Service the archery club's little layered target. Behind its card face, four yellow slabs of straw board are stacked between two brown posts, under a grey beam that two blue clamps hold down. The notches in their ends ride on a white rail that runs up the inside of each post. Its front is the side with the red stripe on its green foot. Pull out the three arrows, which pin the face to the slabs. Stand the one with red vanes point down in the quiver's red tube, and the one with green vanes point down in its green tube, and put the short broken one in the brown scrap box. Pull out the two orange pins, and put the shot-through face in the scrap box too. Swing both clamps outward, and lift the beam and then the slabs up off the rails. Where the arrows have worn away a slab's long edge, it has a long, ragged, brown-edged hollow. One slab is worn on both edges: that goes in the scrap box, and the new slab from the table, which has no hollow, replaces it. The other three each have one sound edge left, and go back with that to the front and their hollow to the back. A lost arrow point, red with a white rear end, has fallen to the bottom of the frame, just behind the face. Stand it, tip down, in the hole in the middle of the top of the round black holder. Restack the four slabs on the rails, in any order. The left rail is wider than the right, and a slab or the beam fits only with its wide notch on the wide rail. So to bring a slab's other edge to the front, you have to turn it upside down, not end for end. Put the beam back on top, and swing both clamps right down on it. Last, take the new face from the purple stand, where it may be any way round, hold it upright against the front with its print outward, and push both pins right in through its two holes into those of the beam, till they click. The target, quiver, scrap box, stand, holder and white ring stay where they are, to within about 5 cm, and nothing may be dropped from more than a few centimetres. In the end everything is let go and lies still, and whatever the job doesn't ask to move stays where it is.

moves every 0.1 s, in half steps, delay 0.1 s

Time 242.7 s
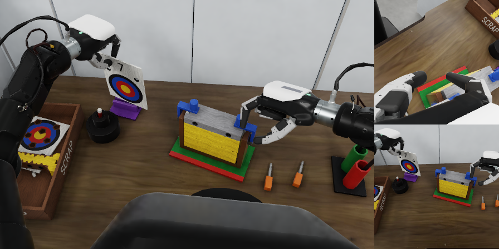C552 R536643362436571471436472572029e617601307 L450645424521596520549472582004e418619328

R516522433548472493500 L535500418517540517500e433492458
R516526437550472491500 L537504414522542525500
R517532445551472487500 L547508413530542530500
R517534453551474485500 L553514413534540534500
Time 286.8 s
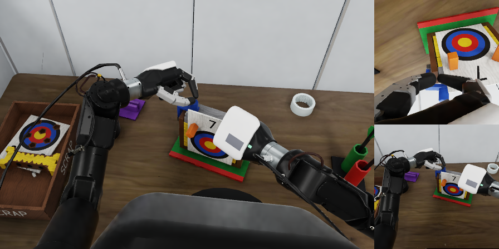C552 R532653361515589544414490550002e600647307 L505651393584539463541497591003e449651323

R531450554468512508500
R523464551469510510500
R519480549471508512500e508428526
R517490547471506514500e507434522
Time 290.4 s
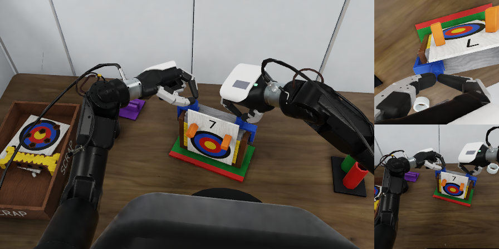C552 R533650378506599508419500559002e599626319 L505651393584539463541497591003e449651323

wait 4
R504468498500500500540 L498472500502500502540
R508434496502498500540 L496440500504500504540
R537430476502498502531 L492440498521500509531
R568438460504496504514 L492450496537502512514
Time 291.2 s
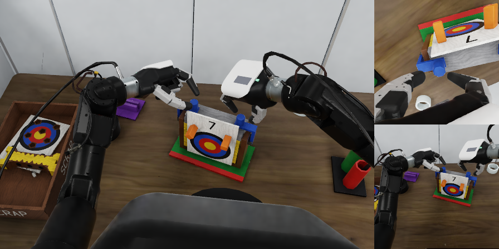C552 R534647377507600507419501559033e599624320 L503650393584539463540501592033e448650324

R589458445504498502508e588464437 L485476489543502515508
R594474438e590466426 L477496483541502516500
R592478434 L468512472545504515500e454536463
R590480432500500498500 L462520464549506515500e445544451
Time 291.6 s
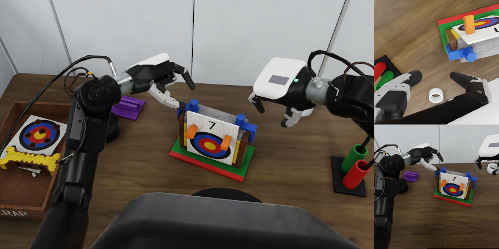C552 R550637367504600508419499559042e614616308 L499646392578558477541480589043e442653320

R586478429502500496500 L446530441547514511500
R584476429 L437534422542520505500
R551484453 L429526412530522498500
R523492479 L424514410517524491500
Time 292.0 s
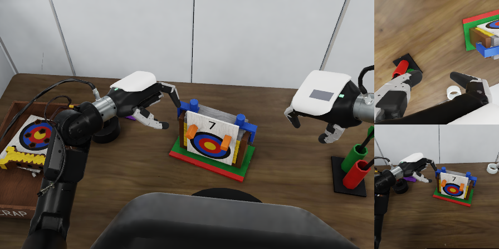C552 R566634355506599508420500560042e626612294 L489652381572568487552459575043e430661309

R498496492 L421496415503522488500e412500441
R494496494 L417486419491522489500e409484449
R494496494e502486498 L413478425477520491500
R494496494e504484496 L416470431465518492500
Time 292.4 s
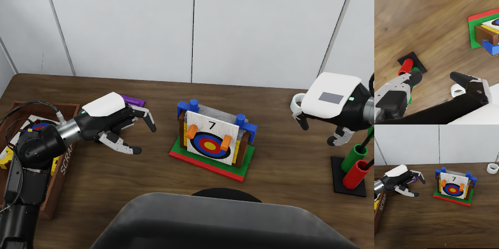C552 R567634354507599508420500560042e628611291 L475651364576560474559455567043e415662298

R498498496 L429466454460510496500
L442464471458506501500e425434493
L459466482460502504500e430428500
L465474490465500510500
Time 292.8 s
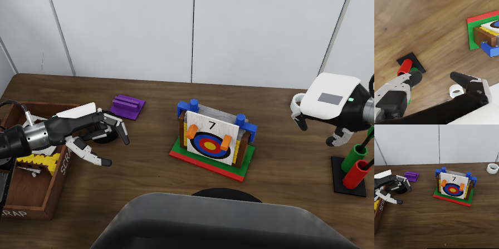C552 R567634353506599509419500559042e628610291 L462647354575546453562474574043e402653294

L474474494467500512500
L478472493467502512500e459424515
L490476495482502507500e469442510
L496484500498502506500
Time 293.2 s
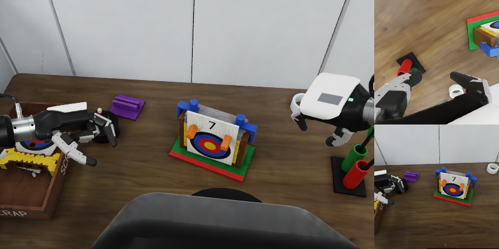C552 R567633353506599509419500559042e628610291 L456645352573538443562498578043e394642295

L504486502
L510488499
L510486499
L510486497
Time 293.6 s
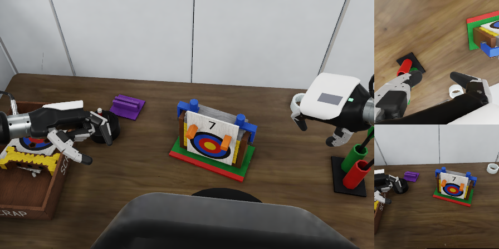C552 R567633353506599509419500559042e628610290 L454644353572540443561501579043e392639295

L508490498
L506494500
L504496500
hold
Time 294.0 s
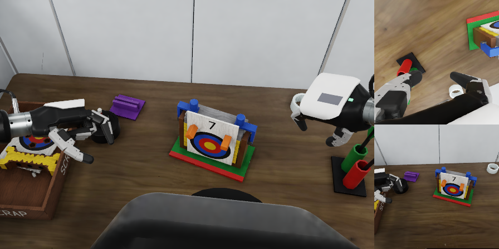C552 R567633353506599509419500559042e628610290 L455643353572540443562499578043e392639295

hold
hold
hold
R475512510506494494460
R449526519511488489460
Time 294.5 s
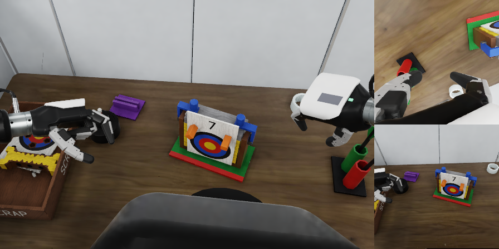C552 R567633353506599509419500559042e628610290 L455643353572540443563499578043e392638295

R429534520511482487484
R425538515511480487506
R427536516513482487505
R425538515513482487500
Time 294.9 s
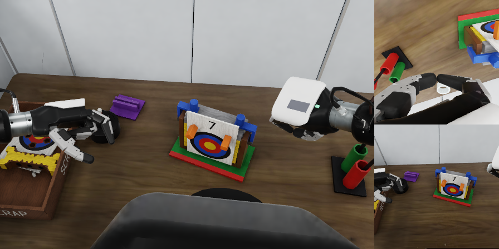C552 R555639358514597520414502551001e622615300 L455643352572540443563499578043e392638295

R450526505507488492500
R450524503507488492500
R447526511513488489500e464514536
R429534512515486487500e451520545
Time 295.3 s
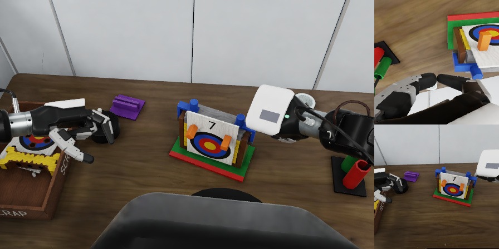C552 R545644361519594530410504544001e616619307 L455643352572540443563499578044e392638295

R450526503507488492500
R446524501507488492500
R442526508515488489500
R424534505517486487500
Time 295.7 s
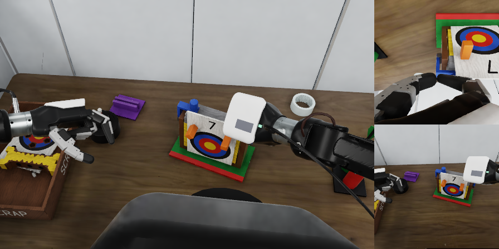C552 R535648363522589540407506538001e608622313 L455643352572540443563499578044e392638295

R422538501515486487500
R422538499515486487500
R422536499515486487500
R452528497507492492500
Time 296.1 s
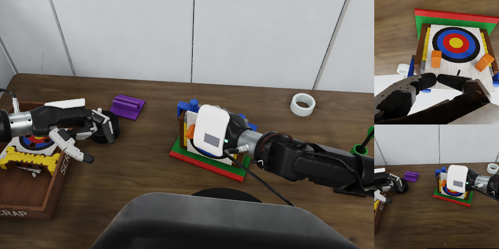C552 R523653364525581553405509531001e598627319 L455643352572540443563499578044e392638295

R454528499509492491500
R454526507517494489500e455514517
R446532501515492487500e447514519
R458528499509494489500
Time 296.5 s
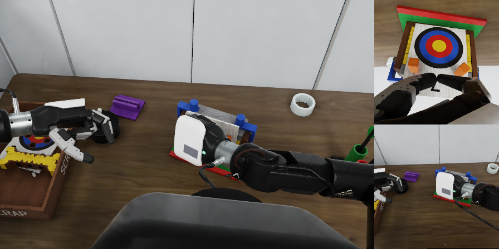C552 R512658365526573563404512526001e589632323 L455643352572540443563499578044e392638295

R468518506509498491500
R475514512511500491500
R479514511509500491500
R483514509508500494500
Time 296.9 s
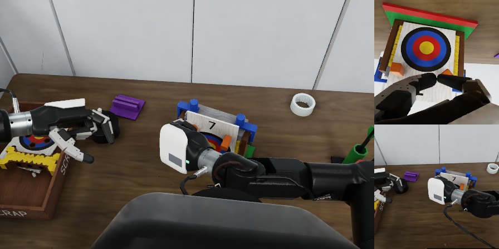C552 R505661366528567569404515524001e582634325 L455643352572540443563499578044e392638295

R487510509508500494500
R488510507506500494500
R488510507506500494500
R489510509506500494500
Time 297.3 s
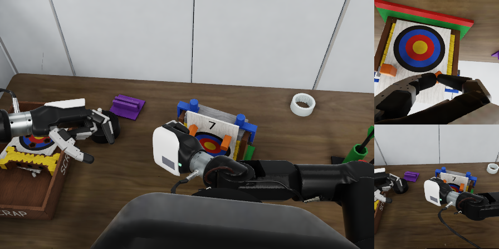C552 R502662367529563572404517524001e579635325 L455643352572540443563499578044e392638295

R490508507506500496500
R496506504
R500504502
hold
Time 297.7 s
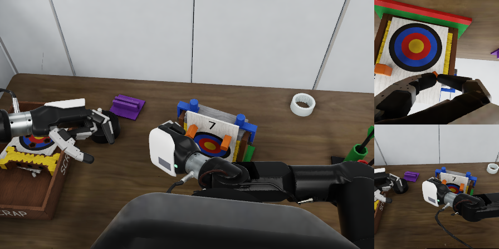C552 R501663368530560574405518524001e577635326 L455643352572540443563499578044e392638295

hold
hold
hold
R502502506
R505502510
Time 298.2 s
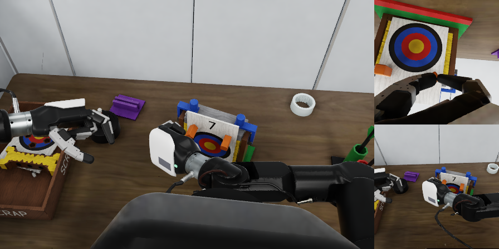C552 R501663369530560574405518525001e577636326 L455643352572540443563499578044e392638295

R507500514
R507500516
R507498512
R507498514
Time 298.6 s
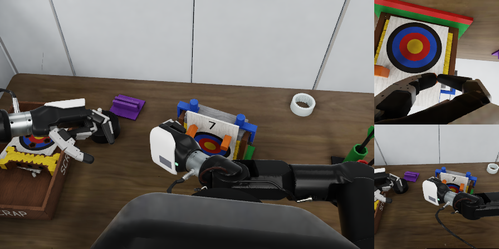C552 R501664370530560574405518524001e577635326 L455643352572540443563499578044e392638295

R507496514
R507496512e504484506
R506496508e502486506
R502496506
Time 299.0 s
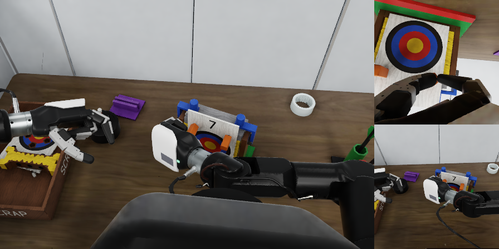C552 R502664372530560574405519524001e578634326 L455643352572540443563499578044e392638295

R502496504
R502496504
R502496504
R502496504
R502498504
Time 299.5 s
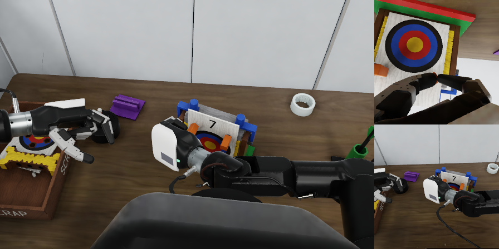C552 R502664372530560574405518524001e578634326 L455643352572540443563499578044e392638295

hold
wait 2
R494500474
R487500449502500498500
R513502445506496498500
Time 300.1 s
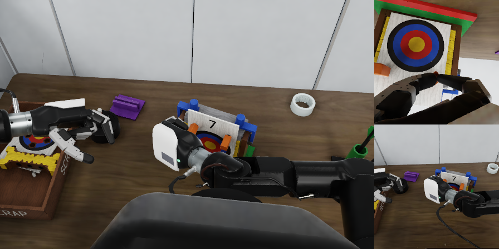C552 R503664372531560574405518525001e578633326 L455643352572540443563499578044e392638295

R535506450508490498500
R558510466508494496500
R557510475506498496500
R543508477504498496500
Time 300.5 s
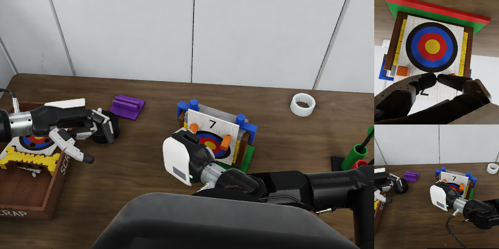C552 R510663365532553579405519525001e585635323 L455643352572540443563499578044e392638295

R533504480
R527504484502498498500
R519502487
R513504485502498498500
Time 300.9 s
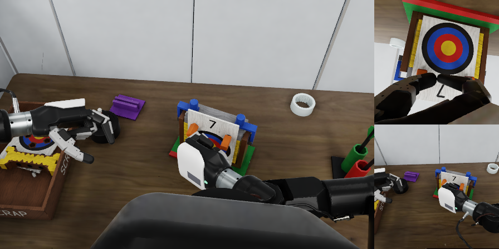C552 R517663363533550580406521526001e592635320 L455643352572540443563499578044e392638295

R509504485
R509504485
R511504489502498498500
R511502489
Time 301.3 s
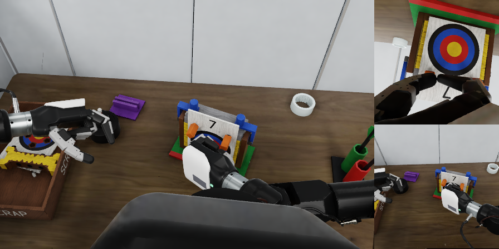C552 R520663362533549581406521526001e594635318 L455643352572540443563499578044e392638295

R505504490
R499504490
R496502492
R494502492
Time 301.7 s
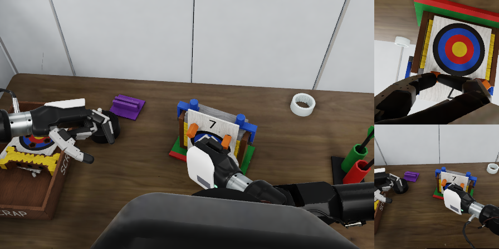C552 R522663362534548581406521527001e596635317 L455643352572540443563499578044e392638295

R494502492
R494502492
R494502492e500512494
R496502494
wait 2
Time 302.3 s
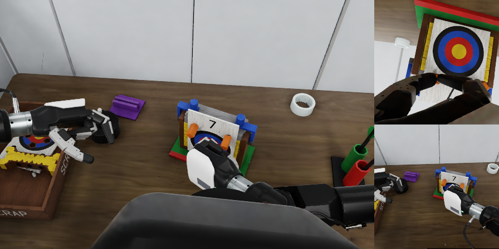C552 R522664361534548581406522526001e596636317 L455643352572540443563499578044e392638295

hold
hold
R502500506
R505500510
R507500514
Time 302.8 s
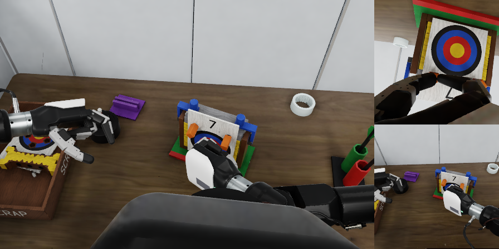C552 R521664361532549581405521525001e596636317 L455643352572540443563499578044e392638295

R511500517
R513500519
R513500519
R509500513
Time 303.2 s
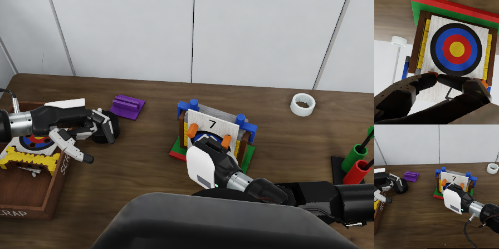C552 R522664363532548582405521524001e597635317 L455643352572540443563499578044e392638295

R506498508
R506500506
R506500504
R506500504
R506500506
R504500504
R504500504
R504500504
R504500504
R502500502
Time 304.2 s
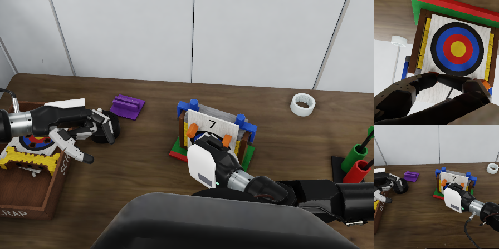C552 R522664364532548582405521524001e597635317 L455643352572540443563499578044e392638295

R502498502
R502500502
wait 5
R490500475500500502540
R481502445500500502540
R481504443500498500531
R505514454490490501514
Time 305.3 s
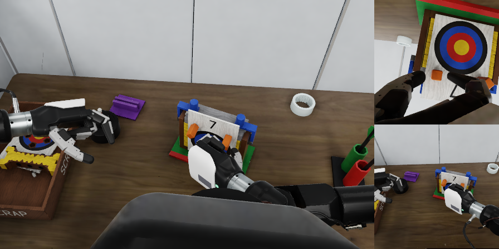C552 R523663361536547581407521529035e597636316 L455643352572540443563499578044e392638295

R536518466486488503508
R561518478486492501505
R566506492490498501500
R562490502494500502500
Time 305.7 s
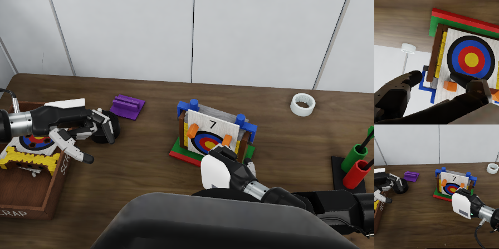C552 R529666357533552579406523525042e603634312 L455643352572540443563499578044e392638295

R561482508498502502500
R559472510500504502500
R555466513500506502500
R553462515502506502500
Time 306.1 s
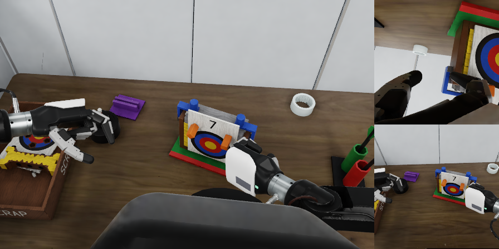C552 R544663359537555575407524529042e615626305 L455643352572540443563499578044e392638295

R561450518506508502500
R573440522506512500500
R581430513508516500500
R578422503508516502500e541454449
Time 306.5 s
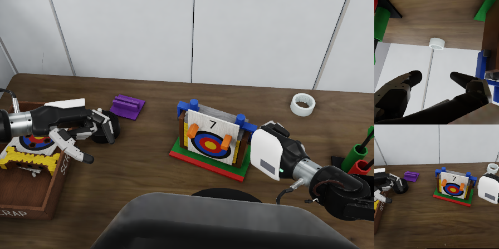C552 R559654364545552572411523539042e622618298 L455643352572540443563499578044e392638295

R565422474508512502500e541458441
R553420451510508497500
R523454455506502498500
R501482476
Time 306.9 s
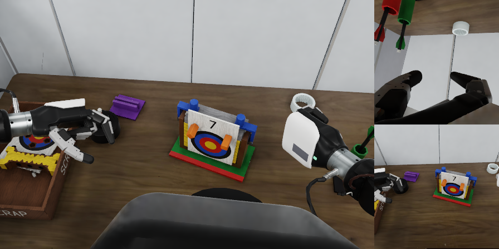C552 R573640360554548569416521550042e629610289 L455643352572540443563499578044e392638295

R485500489500494500500
R483504491498494500500
R483504491498494502500
R483504491498492502500
